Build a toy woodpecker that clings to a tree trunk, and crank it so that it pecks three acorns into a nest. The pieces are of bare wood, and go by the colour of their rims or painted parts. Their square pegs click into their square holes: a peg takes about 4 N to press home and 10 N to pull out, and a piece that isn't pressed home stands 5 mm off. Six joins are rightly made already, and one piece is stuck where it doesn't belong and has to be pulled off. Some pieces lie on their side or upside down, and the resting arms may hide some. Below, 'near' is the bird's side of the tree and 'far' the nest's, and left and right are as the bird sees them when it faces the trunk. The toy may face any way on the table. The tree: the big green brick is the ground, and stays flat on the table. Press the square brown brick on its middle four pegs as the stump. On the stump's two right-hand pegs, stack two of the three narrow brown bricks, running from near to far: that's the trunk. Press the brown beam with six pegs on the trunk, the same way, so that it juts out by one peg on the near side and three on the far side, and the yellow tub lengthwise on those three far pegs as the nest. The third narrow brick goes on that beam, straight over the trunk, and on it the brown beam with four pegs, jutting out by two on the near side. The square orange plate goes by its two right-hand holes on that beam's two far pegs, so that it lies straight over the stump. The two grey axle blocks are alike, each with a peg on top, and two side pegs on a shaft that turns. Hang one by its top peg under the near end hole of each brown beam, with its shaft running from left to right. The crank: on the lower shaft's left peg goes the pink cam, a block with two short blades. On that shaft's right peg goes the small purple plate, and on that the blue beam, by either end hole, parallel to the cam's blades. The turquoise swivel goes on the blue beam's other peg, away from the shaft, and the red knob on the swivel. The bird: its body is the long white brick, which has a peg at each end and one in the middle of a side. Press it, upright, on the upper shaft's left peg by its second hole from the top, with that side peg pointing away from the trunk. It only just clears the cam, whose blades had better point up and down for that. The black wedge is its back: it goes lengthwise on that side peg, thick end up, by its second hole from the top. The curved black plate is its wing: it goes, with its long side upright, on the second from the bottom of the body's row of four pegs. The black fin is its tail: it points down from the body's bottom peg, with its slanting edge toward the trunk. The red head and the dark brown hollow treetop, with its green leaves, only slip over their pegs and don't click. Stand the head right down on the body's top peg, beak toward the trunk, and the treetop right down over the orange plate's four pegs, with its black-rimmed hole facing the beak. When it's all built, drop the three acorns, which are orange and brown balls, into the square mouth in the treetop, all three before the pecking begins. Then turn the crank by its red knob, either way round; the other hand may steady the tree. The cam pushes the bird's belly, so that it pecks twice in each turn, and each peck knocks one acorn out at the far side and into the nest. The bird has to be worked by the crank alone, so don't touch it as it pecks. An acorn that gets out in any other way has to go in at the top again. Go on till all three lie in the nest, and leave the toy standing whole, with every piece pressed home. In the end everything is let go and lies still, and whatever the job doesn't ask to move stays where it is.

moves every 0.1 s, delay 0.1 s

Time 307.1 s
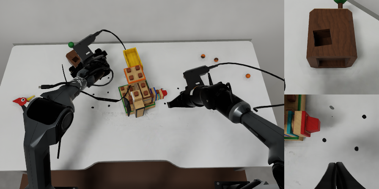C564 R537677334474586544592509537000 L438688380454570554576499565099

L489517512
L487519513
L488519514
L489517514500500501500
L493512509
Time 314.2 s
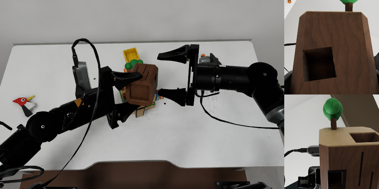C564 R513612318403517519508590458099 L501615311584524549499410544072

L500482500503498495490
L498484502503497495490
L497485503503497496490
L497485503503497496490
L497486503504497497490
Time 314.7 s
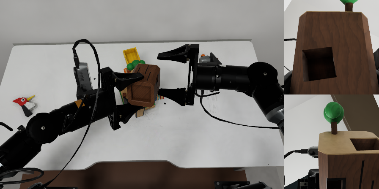C564 R513612318403517519508591458099 L502614310584522549498410545072

L497486503504497497490
L498488502503498497490
L499491502502499498490
L500495500
L500498500
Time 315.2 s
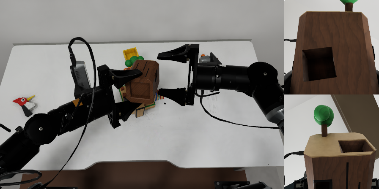C564 R513612318403517519507591459099 L502611310584518551494409542072

hold
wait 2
R493502500
R487503501501500500500
R488503502
R489502505
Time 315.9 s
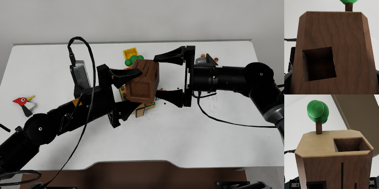C564 R511612316403517516509591459099 L502610310584518551494409542072

R489501507501503500500
R489501507
R493501506
R494501506
R494501506
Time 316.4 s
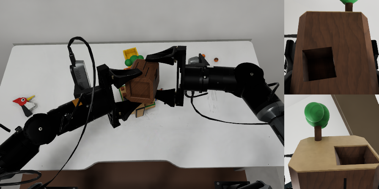C564 R506613317403516517508591459099 L502610310584518551494409542072

R492501506
R492501506
R493501506
R496500505500502500460
R499500504500502500460
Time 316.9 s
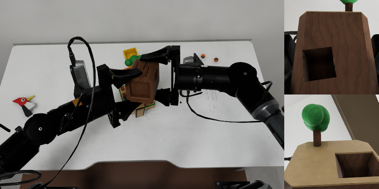C564 R503614318403517517508591459092 L502610310584518551494409542072

R500500504500502500460
R501500504500502500460
R501500504500502500460
R501500504500502500460
R500500503
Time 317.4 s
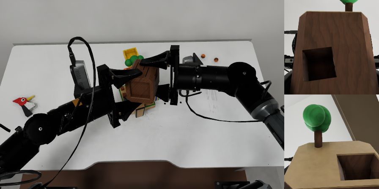C564 R503613318403516518508591460072 L502610310584518551494409541072

R500500502
R500500502
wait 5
L500500500500500500515
L500500500500500500515
L500500500500500500513
R500499497 L500503500
R500498493 L501505500
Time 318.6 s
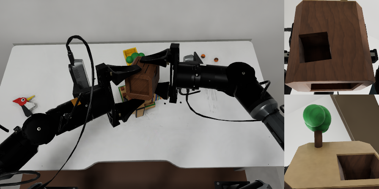C564 R503614321404517522507591460072 L502609310584517552493409540086

R500498494 L501505500
R500498494 L501505500
R499501499504500498490 L487502493
R498504504508503495490 L475500485499500502500
R498506508512506493490 L465498479
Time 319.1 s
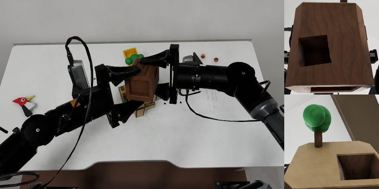C564 R503614320403517520508591460072 L500609309584516552493409541086

R499505508510506494490 L475500484
R500505511512507493490 L473508491500499505500
R501505512513508492490 L469516497501498509500
R500505512515508492490 L462524499501498512500
R501502509512506494490 L474519498501500509500
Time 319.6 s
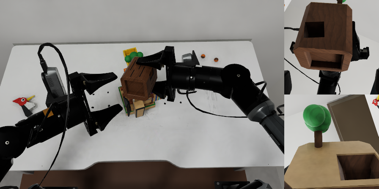C564 R501617323407522528513595471072 L487610305581521554497408540086

R501501509512506494490 L476520499500500510500
R501501510513507493490 L473522501500500511500
R501502511515508491490 L466526503500499513500
R502500509512507493490 L477520501500500509500
R503500510512507493490 L478520500500501509500
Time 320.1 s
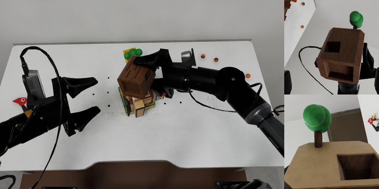C564 R500619325410525537520597483072 L473618307575532558509408539086

R502500510513507493490 L475522502499500511500
R502501512515508491490 L468527504499499514500
R503500510512506493490 L478521502499500511500
R503499510513506493490 L476524504498500512500
R503499510514507492490 L473527505497500513500
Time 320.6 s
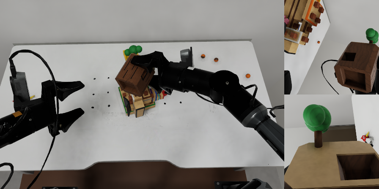C564 R499620328415527546527596494072 L462624309568541561521410538086

R502500512515508490490 L467531507497499515500
R503500513516508489490 L465533508495499517500
R503500514517508489490 L464534508495500517500
R503499514517508490490 L466533507495500516500
R503500515517508489490 L466531508495500516495
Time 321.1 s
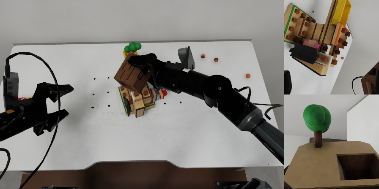C564 R499621331422528556538592507072 L449634312556556561538417542086

R503502515516509488490 L465531508494500517495
R503504515515508489490 L466529508494499516500
R503504516516508488490 L464528510495499516500
R503503516516508488490 L463528512495499517500
R503502515515508489490 L464526511495500516500
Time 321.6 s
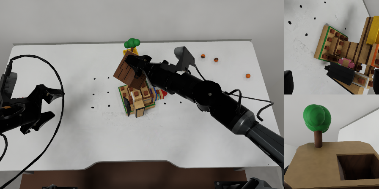C564 R498623335429526566550584521072 L436646315542571556553431548082

R503502515515509489490 L463527511495500516500
R503502515516509488490 L462528511494500516500
R503502514516508487490 L463528511494500516500
R504501514516508487490 L463528511494501516500
R504500514516508487490 L462529512493501516500
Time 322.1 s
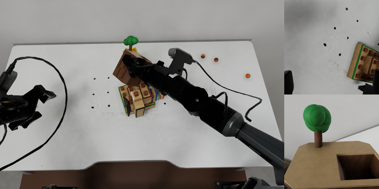C564 R497625338438524575562573528072 L422657319526583550566447553082

R504500514516508487490 L461529512493501516500
R504498511513506490490 L472520508495501511500
R504498511513506490490 L473520508496501510500
R504498511513507490490 L471523509495502511500
R504499512515508488490 L465528511494502513500
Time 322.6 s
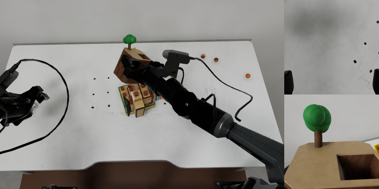C564 R496627341445521581572560533072 L411667322512589543575463555082

R504497510513506490490 L472521508495501510500
R504496510513506490490 L472521508495501510500
R504497511514507489490 L469524510495502510500
R504498512516508487490 L465529511494502512500
R503499512518508485490 L463531512494502512500
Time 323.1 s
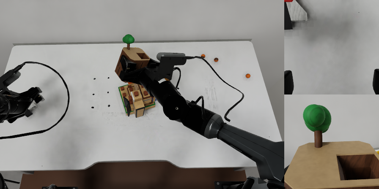C564 R496630344453518586581547535072 L400677326501593536580478555082

R503499512519509484490 L463531511494502512500
R504497510516507486490 L471523509496501509500
R504498509516508486490 L474522508497500507500
R504498509517508486490 L477520507497500506500
R503497508516507487490 L480518506498500505500
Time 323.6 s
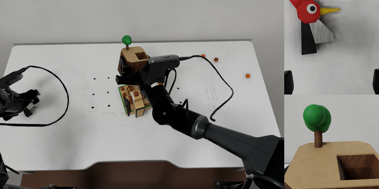C564 R496634347462512592590527534072 L389688330490595530584492553082

R503497506516506486490 L483516505498500505500
R504498504515506487490 L486514505498500504500
R504497503515506488490 L487513504498499503500
R504496503513505489490 L489511503498499502500
R503496503511504492490 L492510503
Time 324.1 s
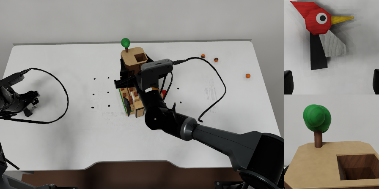C564 R496638349469506595595508531072 L384694332486595527585498552082

R503496502509503495490 L493510503
R503497501508502497490 L494510502
R502497500507502497490 L494510502
R502497501507501498490 L494508502
R502497501506501498490 L495506500
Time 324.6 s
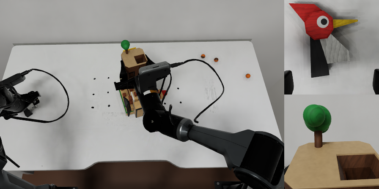C564 R496639349471503596596502529072 L383697333485595527585499552082

R502496501505501498490 L496504500
R502496500505501498490 L496503499
R502496501504501498490 L496503499
R502496501504501499490 L496503499
R502496501504501499490 L496502499
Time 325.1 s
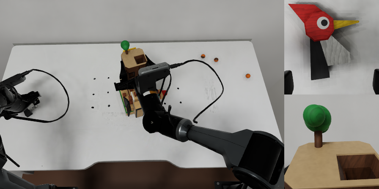C564 R496640349471501596596501529072 L383698333485595527585499552082

R502496500503501499490 L497501500
R501495500
R501495500
R501496500
R500496500
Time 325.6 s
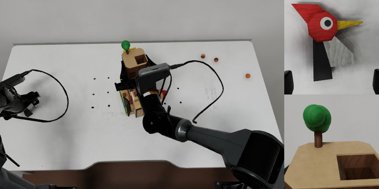C564 R496640349471500596596499529072 L382698333485595526585499553082

R500497500
R500497500
R500497500
R500497500
R500497500
R500497500
R500498500
R500498500
R500498500
R500498500
R500498500
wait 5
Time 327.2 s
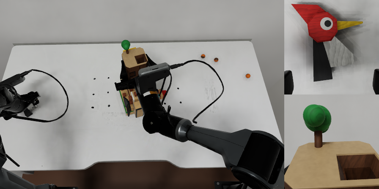C564 R496639349472499596596499528072 L382698333485595526585499553082

R499499500 L499507502500501501500
L498514504
R499499499 L498513503
R499501499 L499514503
R499502499 L499513502
R499503500 L499513502
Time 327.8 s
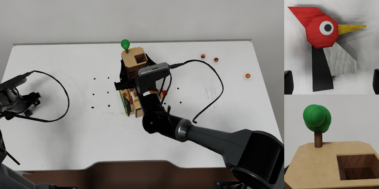C564 R496638349471499596596499529072 L381703334484595527585500552082

R500503500 L500509501
R500503500 L500507501
R500503500 L499507501
R500503500 L499509502
R500503500 L499509502
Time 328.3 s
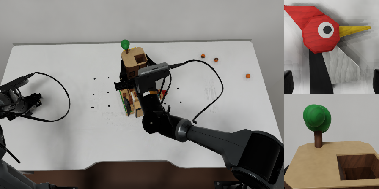C564 R496638349471499596596499529072 L381706335484595526585500552082

R500503500 L499507502
R500503500 L499504502501499500460
R500503500 L499502501501499500460
R500503500 L500500500500500500460
R500503501 L500500500500500500460
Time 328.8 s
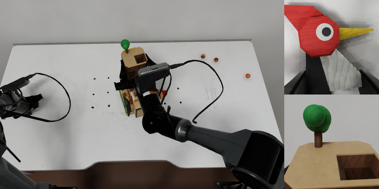C564 R496638349472499596596499528072 L380709336484595527585500552051

R500503501 L500500499500500500460
R500503500 L500500499500500500460
R500502500
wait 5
R500501500501500499490
R501501500
R501501500501501498490
R500502500
